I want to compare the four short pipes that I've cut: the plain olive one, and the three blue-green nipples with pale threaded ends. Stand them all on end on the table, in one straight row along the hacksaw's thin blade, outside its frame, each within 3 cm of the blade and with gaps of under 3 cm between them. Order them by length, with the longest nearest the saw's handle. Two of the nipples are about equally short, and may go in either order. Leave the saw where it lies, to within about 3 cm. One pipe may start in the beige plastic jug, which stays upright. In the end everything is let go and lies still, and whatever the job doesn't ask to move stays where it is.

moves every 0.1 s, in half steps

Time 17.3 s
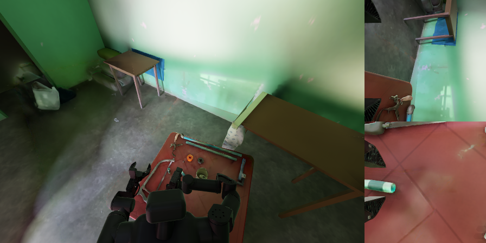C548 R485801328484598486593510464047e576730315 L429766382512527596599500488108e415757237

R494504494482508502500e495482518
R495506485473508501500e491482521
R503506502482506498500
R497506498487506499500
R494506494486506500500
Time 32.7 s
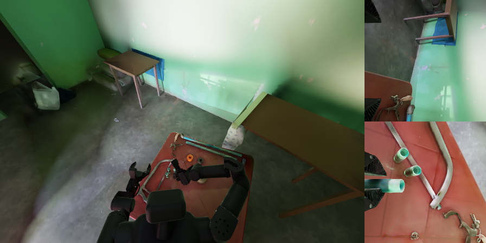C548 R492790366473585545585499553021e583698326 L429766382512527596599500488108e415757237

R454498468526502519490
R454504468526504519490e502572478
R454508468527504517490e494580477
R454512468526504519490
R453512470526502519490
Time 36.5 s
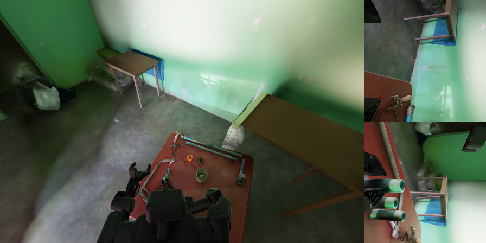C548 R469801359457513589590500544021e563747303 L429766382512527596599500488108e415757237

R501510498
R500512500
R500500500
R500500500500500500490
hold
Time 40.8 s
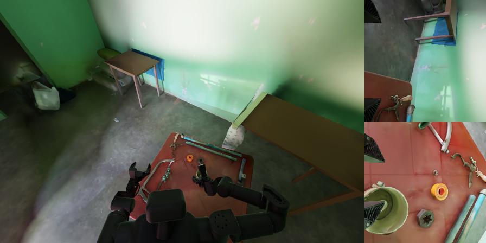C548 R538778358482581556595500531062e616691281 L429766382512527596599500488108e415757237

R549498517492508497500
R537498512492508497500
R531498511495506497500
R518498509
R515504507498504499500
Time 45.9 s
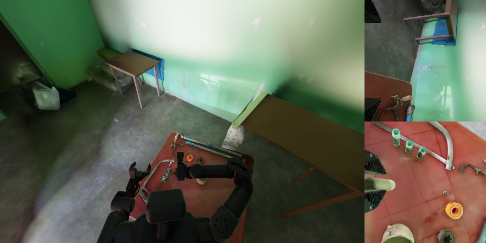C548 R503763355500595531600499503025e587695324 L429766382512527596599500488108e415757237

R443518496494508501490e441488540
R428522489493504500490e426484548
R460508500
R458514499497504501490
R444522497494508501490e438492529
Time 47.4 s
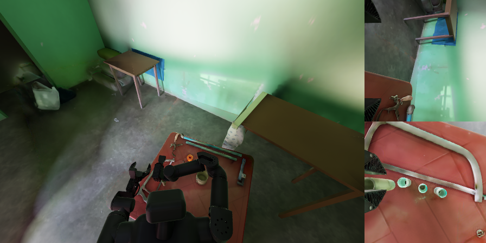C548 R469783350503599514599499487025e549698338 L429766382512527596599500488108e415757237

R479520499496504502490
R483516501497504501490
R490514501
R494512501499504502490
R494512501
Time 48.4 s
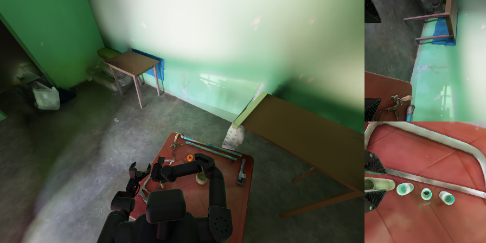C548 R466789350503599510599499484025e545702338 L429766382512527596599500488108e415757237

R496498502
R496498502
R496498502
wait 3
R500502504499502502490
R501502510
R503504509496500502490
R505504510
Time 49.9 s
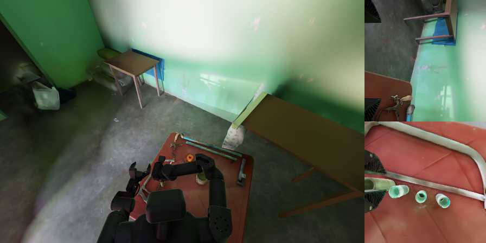C548 R465792353501600509599501484025e546704337 L429766382512527596599500488108e415757237

R502512497
R500500500
R500500500
hold
hold
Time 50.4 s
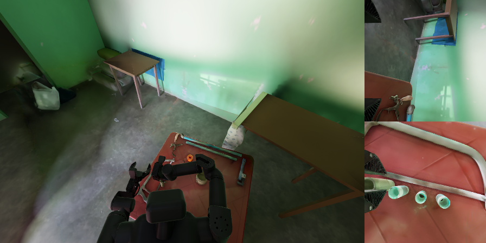C548 R465792353501600509599501483025e545705337 L429766382512527596599500488108e415757237

R501500498500500500517
R501500498500500500517
R501500498500500500514
R503502499500500500506
R502502501
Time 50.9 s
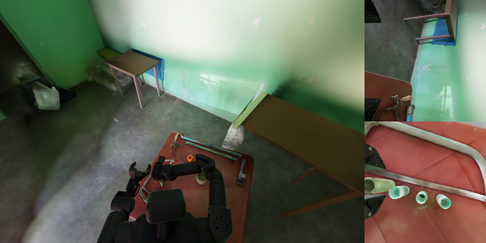C548 R465792352501600509599501484040e546704337 L429766382512527596599500488108e415757237

R502500501
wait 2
R502480501
R502460501
R501426506
R504406505
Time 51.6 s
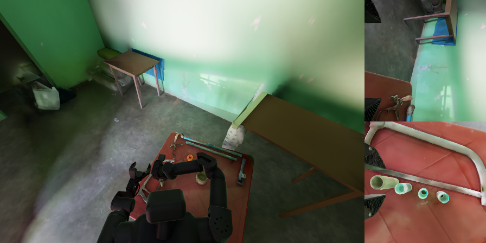C548 R466785352502600508599500484041e547702338 L429766382512527596599500488108e415757237

R515394507
R529392507
R547424509
R559454507
R567472503
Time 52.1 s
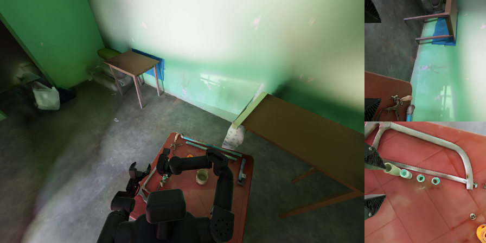C548 R478764353501600509599500484041e560692337 L429766382512527596599500488108e415757237

R560484503
R551498502
R542504501
R535504501
R528504501e524484492
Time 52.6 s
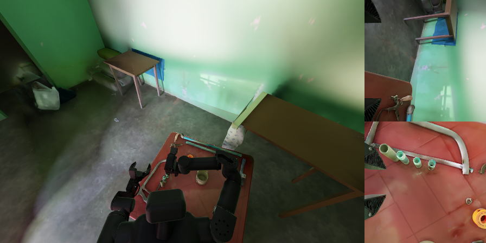C548 R488763353501600509599501483041e571691334 L429766382512527596599500488108e415757237

R514502500e512480496
R512504500
R509508501
R511510502
R509512501
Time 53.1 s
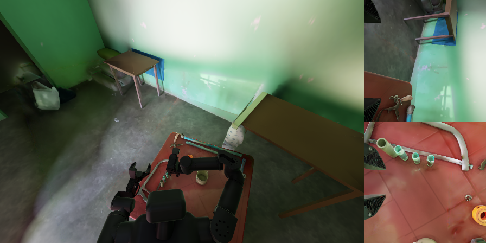C548 R492765354501600509599501483041e573689333 L429766382512527596599500488108e415757237

R510512499
R508510498
R506508499
R503506499e500490500
Re500490500
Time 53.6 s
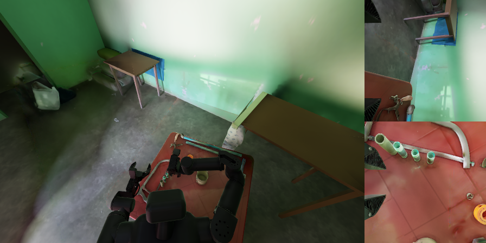C548 R493768354501600509599501483041e575689332 L429766382512527596599500488108e415757237

hold
hold
hold
hold
hold
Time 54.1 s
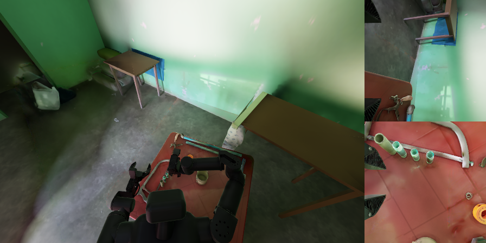C548 R493768354501600509599501483041e575688332 L429766382512527596599500488108e415757237

hold
hold
hold
hold
hold
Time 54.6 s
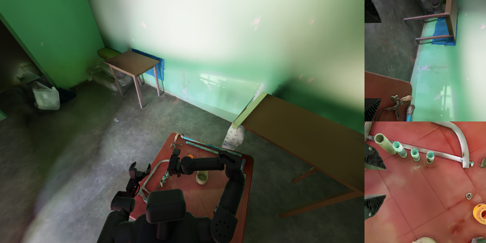C548 R493767354501600509599501483041e575688332 L429766382512527596599500488108e415757237

hold
hold
hold
hold
hold
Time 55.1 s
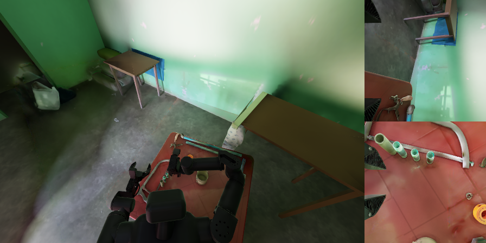C548 R493767354501600509599501483041e574688332 L429766382512527596599500488108e415757237

done
